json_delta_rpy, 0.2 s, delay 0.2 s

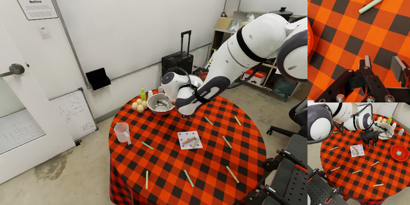R 657 -77 79, -14 -45 -88, -61 74 -28, 39. Camera 304 512 709, 59 -52 -62, -69 -73 -4

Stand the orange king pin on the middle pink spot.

{"arm": {"position": {"x": -12.5, "y": 23.5, "z": -4.0}, "rotation": {"roll": -2.3, "pitch": 5.5, "yaw": 5.6}, "grip": 0.45}}
